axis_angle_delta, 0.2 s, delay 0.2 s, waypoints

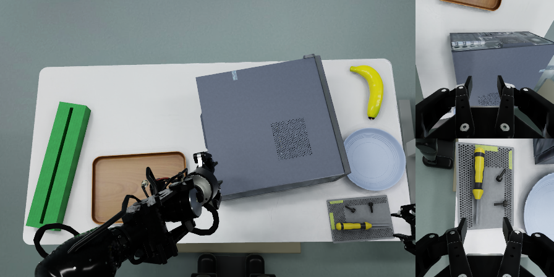R 254 -441 103, 19 29 -94, 97 7 21, 54. L 375 60 266, 37 -24 -90, 92 23 32, 46. Camera 211 45 1252, 25 3 -97, 0 -100 -3

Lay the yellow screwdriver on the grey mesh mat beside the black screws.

right position: 0.4 -3.0 1.6; rotation: -0.89 -0.40 -0.23 4.4; gripper: 6.4
left position: 0.0 -0.1 0.0; rotation: -0.85 0.07 0.52 0.1; gripper: 4.6
